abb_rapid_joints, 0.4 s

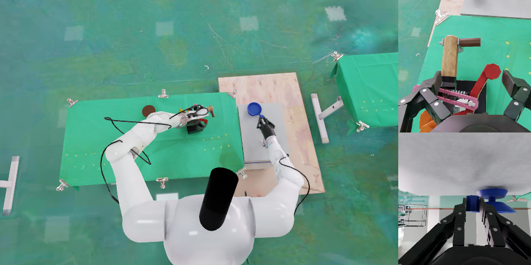R joints 52 -56 -68 24 46 -22 118, 576 -418 44, 82 -2 -57, 4 100 2, 22. L joints -88 65 72 -75 107 51 -55, 531 -15 214, 36 -51 -78, -93 -29 -23, 96. Camera 55 30 1415, 30 -1 -95, -3 -100 0
T_ROB_R: MoveAbsJ [51.9,-56.0,-67.9,23.9,46.3,-22.0,118.3], vmax, fine, tool0;
T_ROB_R: g_MoveTo 22.2;
T_ROB_L: MoveAbsJ [-88.4,64.6,72.3,-75.0,106.5,50.6,-54.8], vmax, fine, tool0;
T_ROB_L: g_MoveTo 95.9;

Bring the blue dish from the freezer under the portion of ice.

T_ROB_R: MoveAbsJ [54.3,-46.5,-76.2,38.4,42.0,-22.0,124.8], vmax, fine, tool0;
T_ROB_R: g_MoveTo 0.0;
